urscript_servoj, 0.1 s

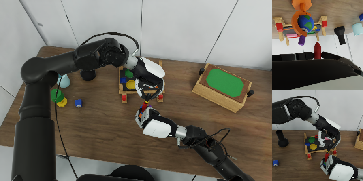R joints -17 -33 41 -23 -122 -7 -31, 335 -4 157, 78 44 -44, -40 90 19, 16, tips -53 136 168, -51 168 164, -39 119 98, -57 126 97, -77 128 95. L joints -82 35 -65 -1 -16 2 -50, 353 -14 227, -67 3 -74, 14 -98 -17, 15, tips 54 137 169, 50 173 162, 41 124 102, 57 127 101, 77 129 98. Camera 37 -9 846, 48 6 -88, 13 -99 0
servoj([-0.2929, -0.5725, 0.7109, -0.3956, -2.1277, -0.1280, -0.5463]) # right
rq_move(213) # right
set_thumb([-0.053, 0.136, 0.168]) # right
set_index([-0.051, 0.168, 0.164]) # right
set_middle([-0.039, 0.119, 0.098]) # right
set_ring([-0.057, 0.126, 0.097]) # right
set_little([-0.077, 0.128, 0.095]) # right
servoj([-1.4252, 0.6140, -1.1401, -0.0172, -0.2770, 0.0279, -0.8699]) # left
rq_move(215) # left
set_thumb([0.054, 0.137, 0.169]) # left
set_index([0.050, 0.173, 0.162]) # left
set_middle([0.041, 0.124, 0.102]) # left
set_ring([0.057, 0.127, 0.101]) # left
set_little([0.077, 0.129, 0.098]) # left

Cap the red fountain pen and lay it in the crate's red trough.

servoj([-0.2942, -0.5736, 0.7101, -0.4006, -2.1253, -0.1297, -0.5382]) # right
rq_move(255) # right
set_thumb([-0.053, 0.135, 0.168]) # right
servoj([-1.4081, 0.6191, -1.1464, -0.0340, -0.2622, 0.0325, -0.8566]) # left
rq_move(255) # left
